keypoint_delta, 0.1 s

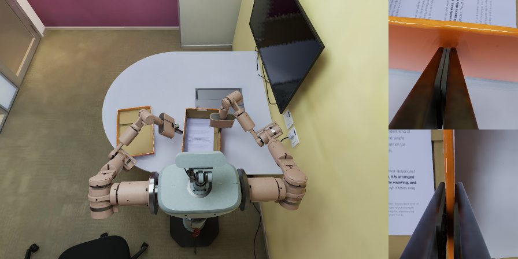R 191 1267 667, 1 100 -1, 100 -1 -5, 3. L -74 1277 657, 64 77 3, 5 -1 -100, 0. Camera 1413, 1 88 47, 100 -1 0

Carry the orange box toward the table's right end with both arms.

R508491503505500499496500500 L509493497502497503502497503
